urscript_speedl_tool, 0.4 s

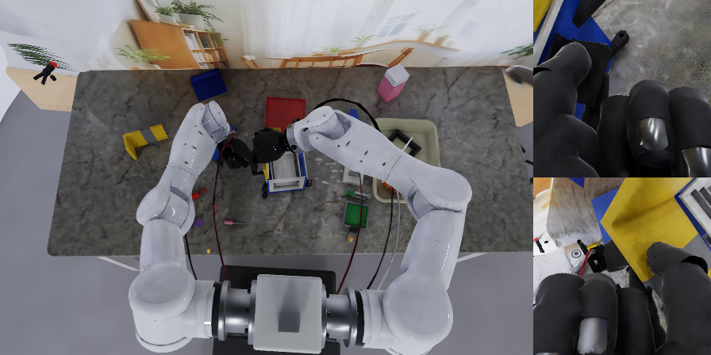R -13 1085 486, -9 96 27, 99 7 8, 9, tips -2 -136 206, 2 -143 192, -25 -123 111, 3 -113 108, 6 -116 93. L -38 1194 464, 90 15 -41, -13 99 8, 9, tips 25 145 192, 31 158 180, -4 137 98, 19 125 96, 23 129 78. Camera 1277, 0 94 34, 100 0 0

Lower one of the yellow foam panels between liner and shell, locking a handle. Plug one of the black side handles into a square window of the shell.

speedl(in_tool([0.010, -0.002, -0.037, 0.00, 0.00, 0.00]), a=5) # right
rq_move(255) # right
set_thumb([0.000, 0.000, 0.000]) # right
set_index([0.000, 0.000, 0.000]) # right
set_middle([0.000, 0.000, 0.000]) # right
set_ring([0.000, 0.000, 0.000]) # right
set_little([0.000, 0.000, 0.000]) # right
speedl(in_tool([0.002, 0.002, -0.001, -0.01, 0.00, -0.01]), a=5) # left
rq_move(255) # left
set_thumb([0.000, 0.000, 0.000]) # left
set_index([0.000, 0.000, 0.000]) # left
set_middle([0.000, 0.000, 0.000]) # left
set_ring([0.000, 0.000, 0.000]) # left
set_little([0.000, 0.000, 0.000]) # left
